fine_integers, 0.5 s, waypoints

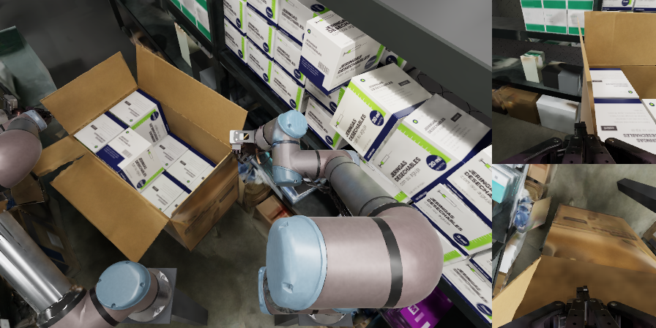R 440 2 152, 24 52 -82, -91 42 0, 1. L 653 748 96, 65 -50 -57, -61 -79 0, 0. Camera -114 -37 990, 52 1 -85, 1 -100 0
43962,228,15227,-13883,21841,4459,59,65343,74797,9615,24120,-8208,12568,18

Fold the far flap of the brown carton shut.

46628,3511,15688,-13451,22130,4223,0,63662,72517,10331,24114,-8202,12576,11
